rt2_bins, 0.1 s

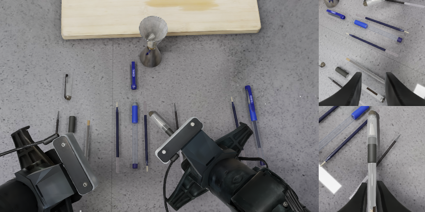R 286 -87 50, 44 24 -87, 68 -71 15, 10. L 258 90 96, 46 -41 -79, -85 -46 -26, 24. Camera 154 5 718, 30 -6 -95, -2 -100 6

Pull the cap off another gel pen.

0 126 130 129 124 125 146 255 129 120 128 133 126 110 189
